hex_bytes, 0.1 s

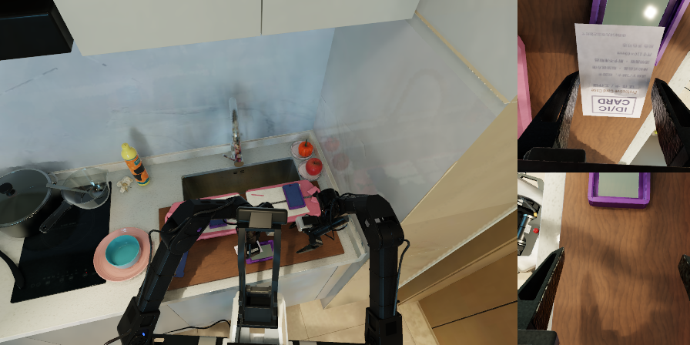R 143 1002 419, -73 67 -16, -21 0 98, 86. L -28 1006 386, 1 100 -1, 39 -1 -92, 52. Camera 1071, 1 82 57, 100 -1 0

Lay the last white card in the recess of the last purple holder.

80080080080080080012A83F81280A7FD7F78688E7
